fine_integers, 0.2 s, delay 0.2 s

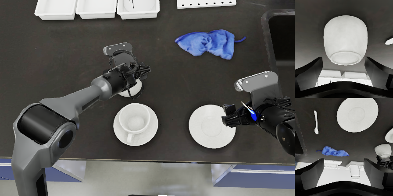R 309 -191 207, 60 21 -77, -34 94 -1, 86. L 474 150 75, 55 14 -82, -25 97 -1, 85. Camera 13 -7 853, 43 9 -90, 6 -100 -7
30904,-19114,20709,-4260,24159,1460,8580,47367,15021,7518,-3272,25155,876,8493

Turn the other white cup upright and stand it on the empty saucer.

30919,-19108,20722,-4257,24149,1463,8580,47021,15401,5642,-3260,25306,1094,8580
